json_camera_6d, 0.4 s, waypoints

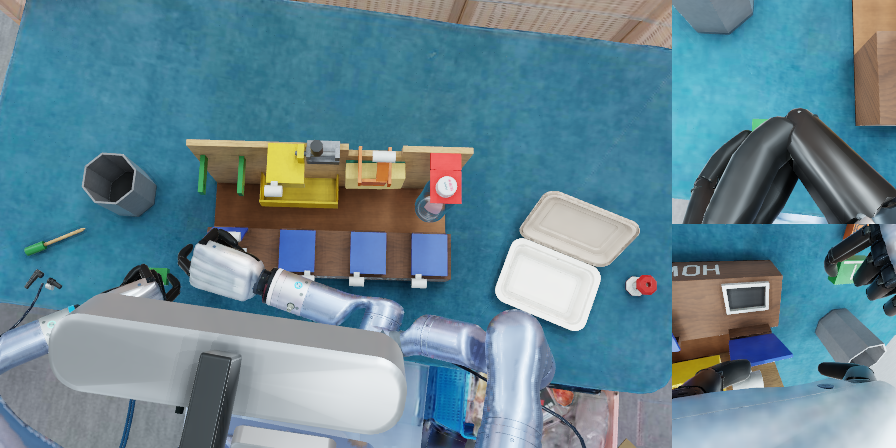R -202 39 939, -33 -20 92, -94 0 -34, 58, tips -20 86 127, -34 130 146, -35 76 91, -47 74 74, -60 69 60. L -323 93 1020, 1 -30 95, 100 2 -1, 45, tips 10 91 125, 30 123 148, 31 83 91, 43 85 73, 56 79 58. Camera 1107, 0 -17 -98
{"right": {"position": [-0.202, 0.039, 0.939], "rotation": [-0.065, 0.979, 0.194, -0.941, 0.005, -0.339], "gripper": 0.058, "thumb": [-0.020, 0.086, 0.127], "index": [-0.034, 0.130, 0.146], "middle": [-0.035, 0.076, 0.091], "ring": [-0.047, 0.074, 0.074], "little": [-0.060, 0.069, 0.060]}, "left": {"position": [-0.323, 0.093, 1.020], "rotation": [0.021, -0.955, -0.297, 1.000, 0.025, -0.008], "gripper": 0.045, "thumb": [0.010, 0.091, 0.125], "index": [0.030, 0.123, 0.148], "middle": [0.031, 0.083, 0.091], "ring": [0.043, 0.085, 0.073], "little": [0.056, 0.079, 0.058]}}

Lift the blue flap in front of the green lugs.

{"right": {"position": [-0.202, 0.019, 0.933], "rotation": [-0.062, 0.976, 0.208, -0.941, 0.012, -0.337], "gripper": 0.065, "thumb": [-0.020, 0.086, 0.126], "index": [-0.034, 0.129, 0.146], "middle": [-0.035, 0.076, 0.091], "ring": [-0.047, 0.074, 0.074], "little": [-0.060, 0.069, 0.060]}, "left": {"position": [-0.324, 0.093, 1.021], "rotation": [0.021, -0.955, -0.297, 1.000, 0.024, -0.008], "gripper": 0.028, "thumb": [0.011, 0.090, 0.126], "index": [0.030, 0.124, 0.148], "middle": [0.031, 0.083, 0.091], "ring": [0.043, 0.085, 0.073], "little": [0.056, 0.079, 0.058]}}
